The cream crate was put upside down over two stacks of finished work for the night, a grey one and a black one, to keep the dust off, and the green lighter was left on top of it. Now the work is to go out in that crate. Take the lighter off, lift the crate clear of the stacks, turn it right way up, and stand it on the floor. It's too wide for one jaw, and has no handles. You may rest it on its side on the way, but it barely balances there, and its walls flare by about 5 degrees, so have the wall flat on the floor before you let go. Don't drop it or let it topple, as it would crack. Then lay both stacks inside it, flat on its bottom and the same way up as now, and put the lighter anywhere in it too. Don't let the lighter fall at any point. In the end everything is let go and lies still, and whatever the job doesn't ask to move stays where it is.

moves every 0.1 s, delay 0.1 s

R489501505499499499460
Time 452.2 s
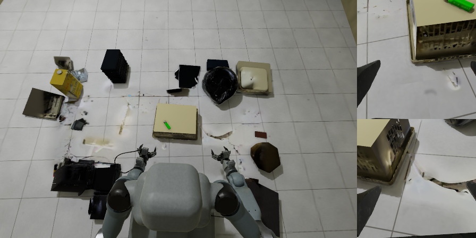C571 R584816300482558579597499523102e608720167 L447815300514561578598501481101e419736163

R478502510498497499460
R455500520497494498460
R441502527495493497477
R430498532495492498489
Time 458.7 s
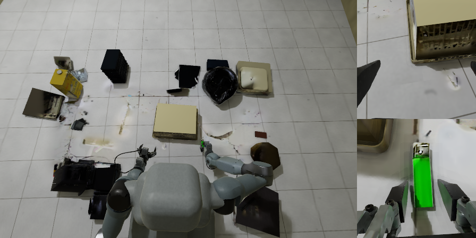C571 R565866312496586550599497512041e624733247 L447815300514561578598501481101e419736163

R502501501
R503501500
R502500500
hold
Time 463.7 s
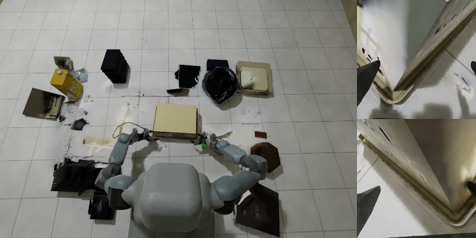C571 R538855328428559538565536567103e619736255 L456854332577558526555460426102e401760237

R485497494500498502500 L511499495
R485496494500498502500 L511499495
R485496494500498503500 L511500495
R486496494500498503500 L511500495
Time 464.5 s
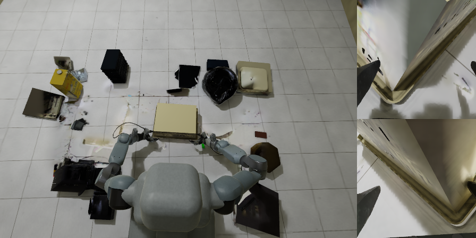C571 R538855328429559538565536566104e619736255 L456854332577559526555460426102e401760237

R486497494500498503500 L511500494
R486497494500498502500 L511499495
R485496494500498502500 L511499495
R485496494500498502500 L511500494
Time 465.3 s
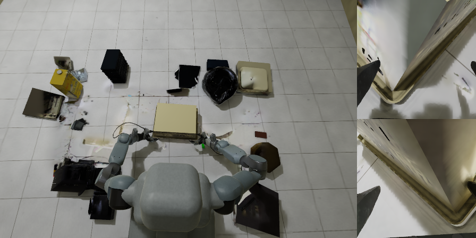C571 R538855328429559538565536567104e619736255 L456854332577559526555460426102e401760237

R486496494500498503500 L511499494
R486496494500498503500 L511499495
R486496494500497502500 L511499495
R486496494500497502500 L511499495
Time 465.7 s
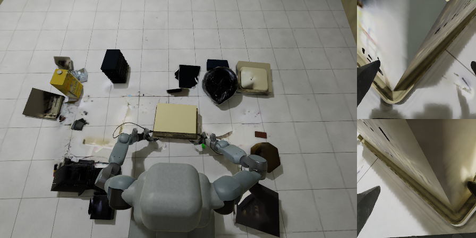C571 R538855328429559538565536567104e619736255 L456854332577559526555461426102e401760237

R486496494499498503500 L511499495
R486496494499498503500 L511499495
R486496494500498502500 L511499495
R486496494500498502500 L511499495
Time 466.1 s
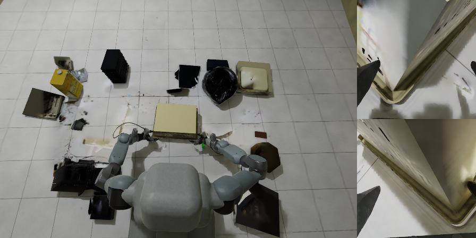C571 R538855328429559538565536566104e619736255 L456854332577559526555461426102e401760237

R486495494500498503500 L511498495
R486493494500498503500 L511496495
R486490494500498503500 L511493495
R486487495500498503500 L510490496
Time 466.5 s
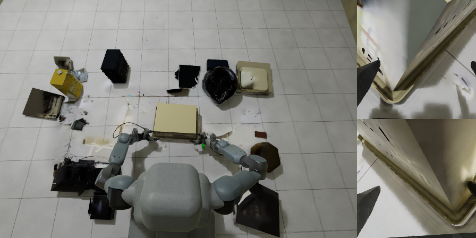C571 R538855328429559538566536566104e619736255 L456853332577559526555460427102e401760237

R485484497500498503500 L509488499500500498500
R484483499501499504500 L509487500
R485480501501499504500 L509484501501500497500
R485478501501499504500 L509481501501500496500
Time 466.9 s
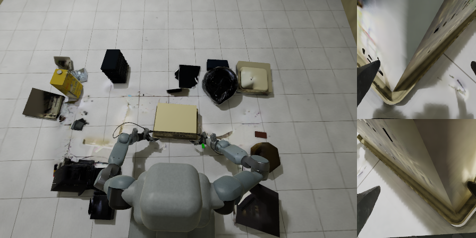C571 R538852327429559538566537566104e621734254 L457851332577559526556459428102e400760235

R485475503502500505500 L509478503501499496500
R484473504502500505500 L509476504501499497500
R485470506501500505500 L509473506501499497500
R485467508501501505500 L509470507501499496500
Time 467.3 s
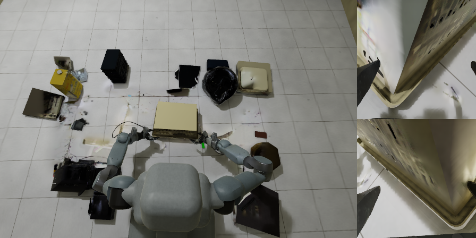C571 R538845329428557540566538564104e624731253 L457844334577557528557458429102e399759233

R485464511502501505500 L509468510502499496500
R485463511502501505500 L509467512502499496500
R485461515502501505500e506494493 L509464515502498496500
R485459517502501506500e505495493 L509462517502497496500
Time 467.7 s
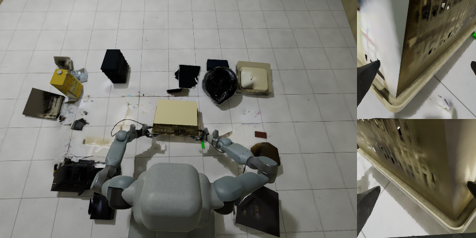C571 R538835334429555544568539562104e627726252 L458834339578554532558457431102e397758232

R485457521503502506500 L510461521502497495500
R486458522503502506500 L510461523502498495500
R486458527503502506500 L509461529502497495500
R486459531503502505500 L510461533502497495500
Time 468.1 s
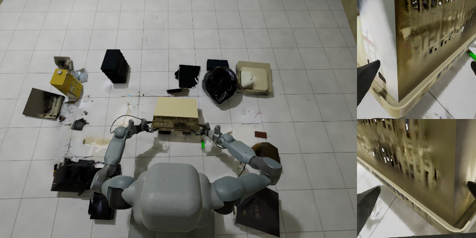C571 R538822344429551549570541559104e629724250 L458821347578551537560455434102e397758234

R487462533503502505500 L511465535502497495500
R487464534502502505500 L511467536503497495500
R487470536502503505500 L511472537502496495500e505500524
R487473538503503505500e489512510 L511475538502496495500e505498527
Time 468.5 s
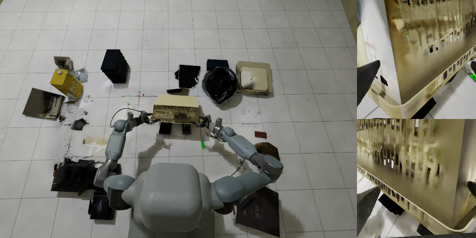C571 R538809359431547555572542555104e628723253 L459809362577546543563454437102e400758242

R488478539503502505500e487515512 L511481538501498497500
R489481539502502505500 L512484539501498496500
R489485539501503504500 L512488540501497496500
R489488539502503504500 L512492539501497496500
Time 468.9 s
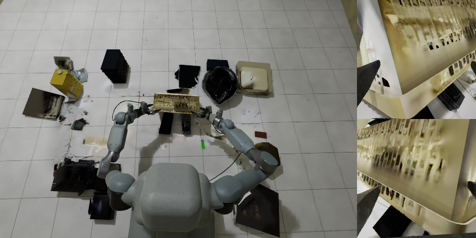C571 R539801377433542561574543552104e624727259 L461801380576542550565454440102e403758254

R489492539502502504500 L512496539500497496500
R489495538501502504500 L512499538500497497500
R489498534501502503500e475516519 L512503534500498497500e513491532
R489501530501501502500e475515518 L512505530499498497500e513490530
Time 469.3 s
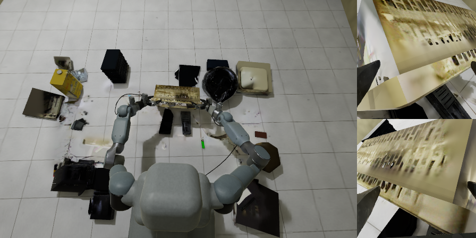C571 R540798395436538567576544548104e616731268 L462798397574537556567453443102e410756267

R489502525500501503500 L511507525499499498500
R489503521500500503500 L511508521499499498500
R489504516 L511509516
R489505513500500502500 L511509512499500498500
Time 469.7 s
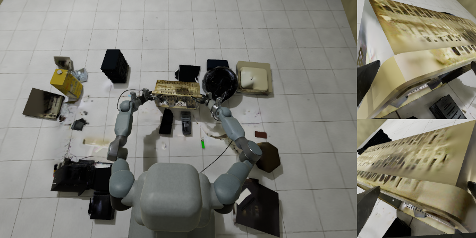C571 R541799407438535570577545546104e608734274 L463799409572535559568452445102e415752277

R489504509 L511508507
R488502506 L511505505
R488500503 L510502503
R488501499 L510503499
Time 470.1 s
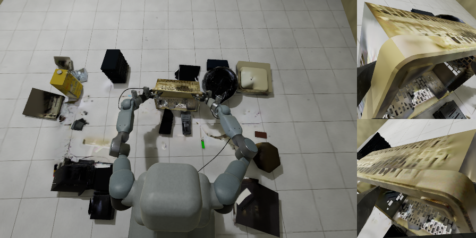C571 R541800412439535571577546544104e604735278 L464800414572535560569451446102e419749283

R488501496 L510504497
R487501495 L510504496
R487501495 L510504496
R488501495 L510503496
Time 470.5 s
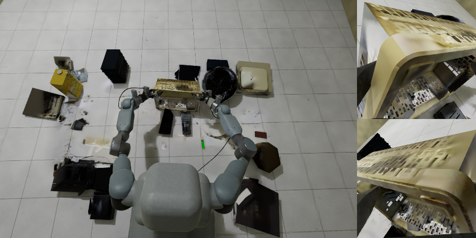C571 R541800412439534571577546544104e603735279 L464801415572535560569451446102e419748284

R488501495 L510503495
R487501495 L510503495
R487501495 L510503495
R488501495 L510503495
R488501495 L510503495
R487501495 L510503495
R487501495 L510503495
R488501495 L510503495
R488501495 L510503495
R490501494 L508503495
R492501494 L505503494
R498501492 L498503493
R504501491 L492503492
R509501492 L487502493
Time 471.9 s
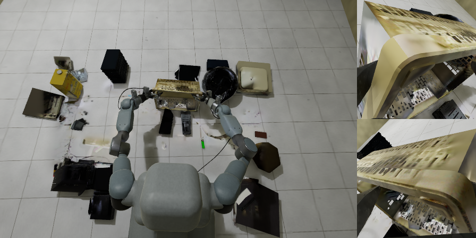C571 R541800411437534570576546545103e604735278 L463801413573534559567451445102e418748284

R514501494 L481502495500499500500
R518501487 L480503486497496496500
R518501480 L481502477495493492500
R519501464 L483503463492490486500
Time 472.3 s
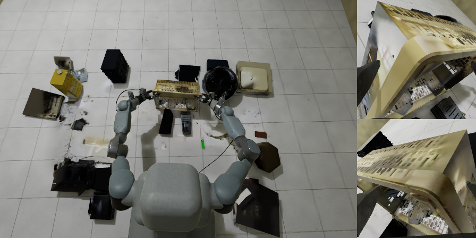C571 R547800407437534569576547546102e609734274 L458801409573533560567446449102e416751278

R519501452 L486501454489487481500
R518507445499500498460e534495453 L498500461488486479460
R514511443498500497460e530493454 L511495472488485478460
R508521442495501494460 L529490488488485476469
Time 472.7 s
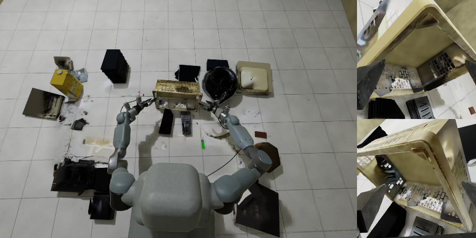C571 R555802388438536570577545545082e621731259 L456802394568525569556422473082e417763257

R508531443492502489477 L534490498487484476488e543520474
R502539442489502487489 L538489504488484476500e544514481
R501544441488503485500 L542493503488486478500
R501546441488503485500 L546495507489488481500
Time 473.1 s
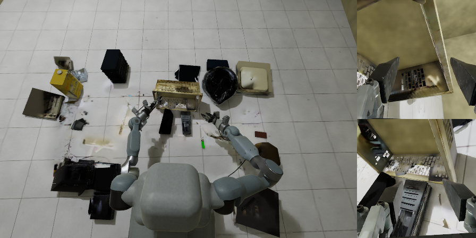C571 R560816366450554567586536535051e629726246 L472799392558518579529404501061e435771247

R501545441488502485500e504500482 L542494512491489484500e539502499
R503546442487503485500e501505484 L540495515494491487500e516499505
R503544443488504485500 L545499515495495491500
R503544443488503485500 L537502510496498494500
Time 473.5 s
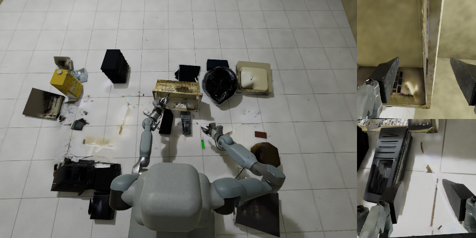C571 R563835344469576558595521524051e630726240 L491797396549516586506401516061e450772246

R500546441487502485500 L524501506497499497500e496498508
R501543445488503486500 L509503503e487499505
R501540449489503487500e487524492 L503502500
R501530463492502491500e489519493 L498502500
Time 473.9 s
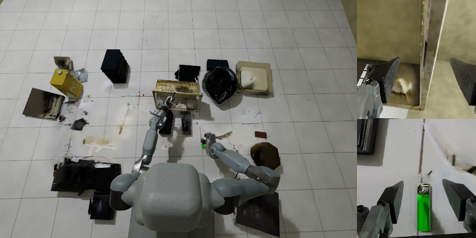C571 R565853322490589544599503517051e627732238 L500796399548517586501402519061e449772249

R500519477495502495500 L498501500e482499503
R504509490498501497500 L498502500e482499502
R501504495 L500502499
R502501498
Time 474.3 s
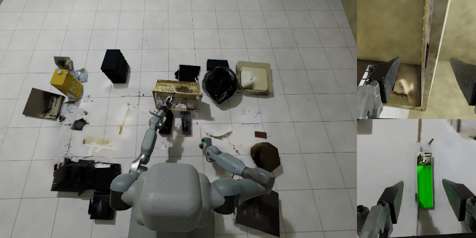C571 R564859313497592538599497515051e624737237 L500797399549518586502402519061e445771250

R501501499
R501501499
R501501499
hold
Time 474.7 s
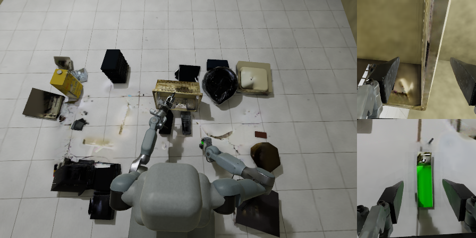C571 R564859313497592538599497515051e624737237 L500797398549518586501402519061e445771250

hold
hold
hold
R501504499 L501500504501500500479
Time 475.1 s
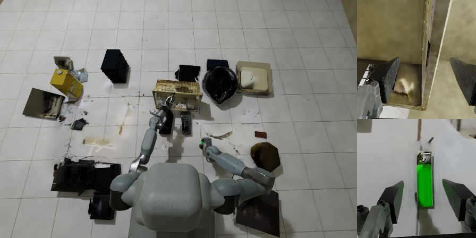C571 R564859313497592538599497515051e624737237 L500797398549518586501402519061e445771250

R501507499 L503500507501500500479
R500514498500501500500 L506503513500500500486
R499518498500502500500 L511504519e489492525
R500515497 L512504520e486490529
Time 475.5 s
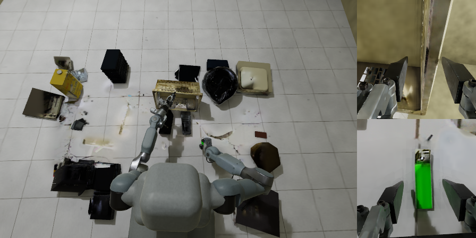C571 R565863313497592539599497514051e623738237 L502797403548516586500402518041e445770254

R500510499 L511506518
R499504500 L508506512
L506504508
R499500500500500500460 L504503503499500500460e487495510
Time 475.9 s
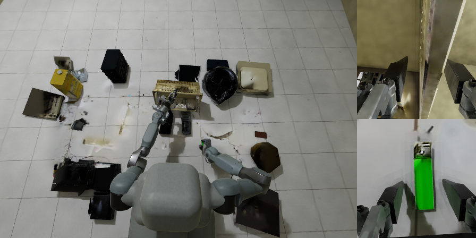C571 R565867312498592538599497513051e621740237 L505798409548517586501402518041e442767263

R499499500500500500460 L502501500499500500460e482495508
R499499500500500500461 L502501498500501502472
R499499500500500500479 L503500499500501500492
R499499500500500500479 L503499500
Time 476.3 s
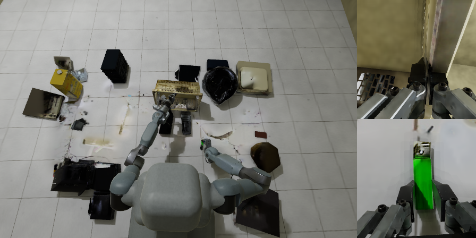C571 R565867312498592538599497513022e621740237 L505799409548518586501402519002e439766265

R499500500500500500479 L503499500
L502499499
L502499499
L502499500
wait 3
R503487500 L501491502
R505474500 L501483504
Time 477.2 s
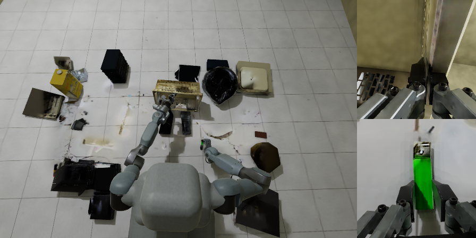C571 R565866312498593538599497513022e622739237 L505799409549518586501402520002e438766266

R512455499501502500490 L501463507
R515443496501504501490 L498444511e484493509
R518440492501506501490 L497434506502499499499e478493508
R519441488501508500490 L498434500502500501499
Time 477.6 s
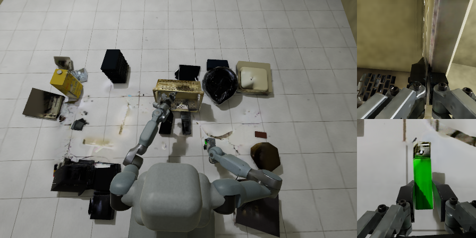C571 R571848310500593538600497508022e630728233 L506790409549522585501403525002e436765266

R518444487501508500490 L502448483499500500499
R517446488500507501490 L502459471495500499499
R512460492500505501490 L499472458492500500499e478503481
R508473496501503500490e506478491 L497477452492499500499e477502479
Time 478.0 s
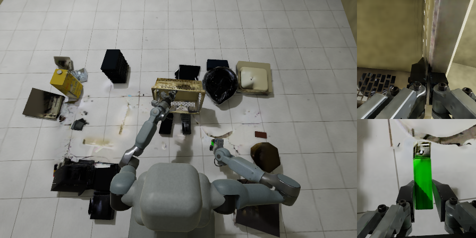C571 R579827304505593537600497496022e637711228 L506776400549531582503406534002e429765263

R502488497e502491493 L500481448491500500499
R501496500 L504484446490500499499
L501486447491500500499
L499488448491500500499
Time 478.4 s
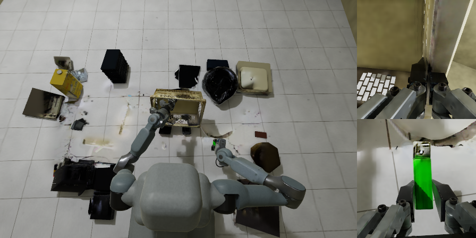C571 R581822303505593537600497494022e639706226 L506774378548546575504414550002e422766255

L499492448490499500499
L499493448490499500499
L500496448490500500499
L500500448490500500499
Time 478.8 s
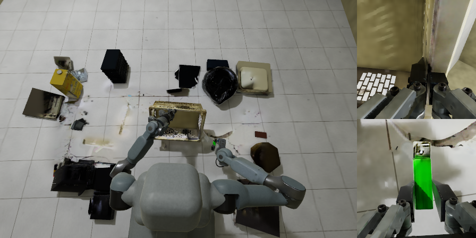C571 R581822303505593537600497494022e639706226 L505774355547559566505424565002e418767247

L499506450490500500499
L499511453490500500499e501504475
L498518458491499500499e503504472
L499522463492499500499
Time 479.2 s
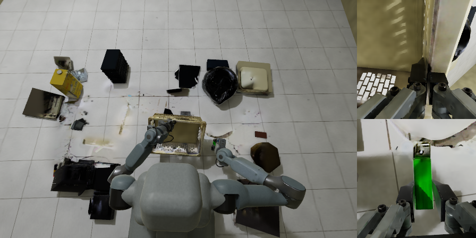C571 R581822303505593537600497494022e639706226 L504778335546570555506436577002e416767239

L498528468492499500499
L497534470492499501499
L497537472492499501499
L496539474492499501499e504500470
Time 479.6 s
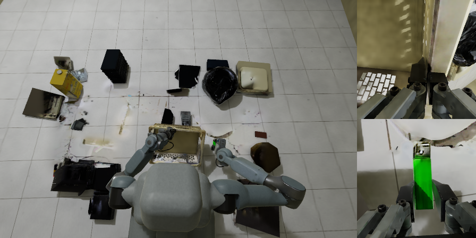C571 R581822303505593537600497494022e639706226 L504790322546576546506445584002e415768229

L496537483492499500499e508502481
L497533492491499500499
L497530503489499501499
L498530508486499501499
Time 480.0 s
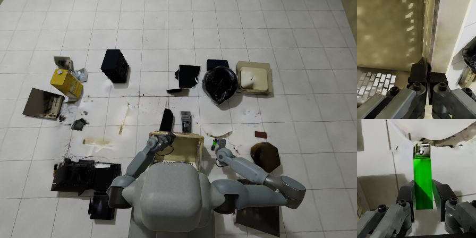C571 R581822303505593537600497494022e639706226 L504805315545582536507457590002e417768224

L498533510483499501499
L496537509481499501499
L496541505479499501499e502497544
L496544502479499502499e500494545
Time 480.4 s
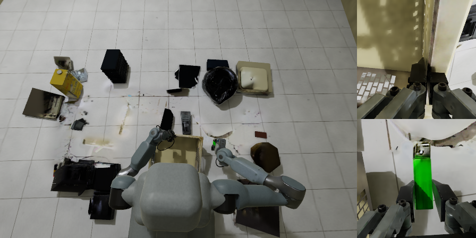C571 R581822303505593537600497494022e639706226 L504818318544589514507481598002e423770236

L494541501482499503498
L495536501484499502498
L498524500489500501499e498493526
L497515500493499501499e490491522
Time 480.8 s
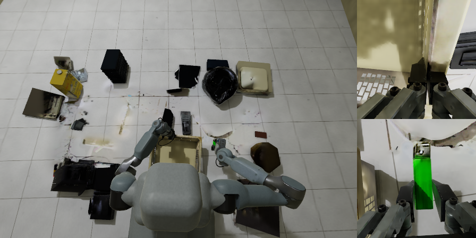C571 R581822303505593537600497494022e639706226 L504832319542590493507504600002e425768250

L495507501497499502499
L495503500
L496500500
L496500500
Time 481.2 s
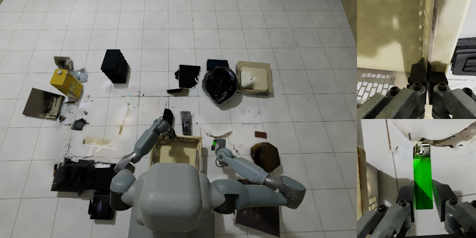C571 R581822303505593537600497494022e639706226 L504835319542590490507508599002e424767255

L496500500
L496500500
L497500500
L498500500
hold
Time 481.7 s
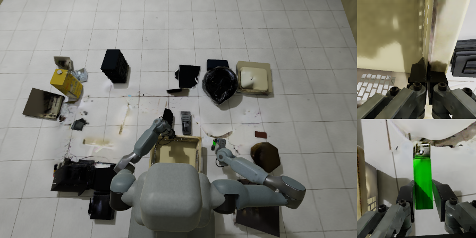C571 R581822303505593537600497494022e639706226 L504835319541591490506508599002e423767255

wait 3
L500499500500500499539
L500499500500500499539
L496493500500502501530e485492509
L492486501501503501511e479489512
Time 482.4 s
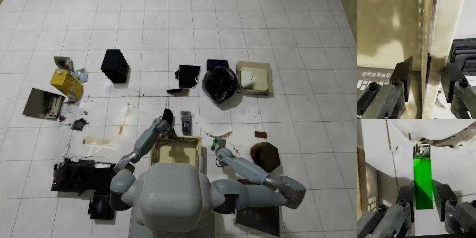C571 R581822303505593537600497494022e639706226 L504834319542590489507509599034e422766255

L485473508505506503500
L483465507505509503500
L484472516509517505540
L485483524513524508540e482474534
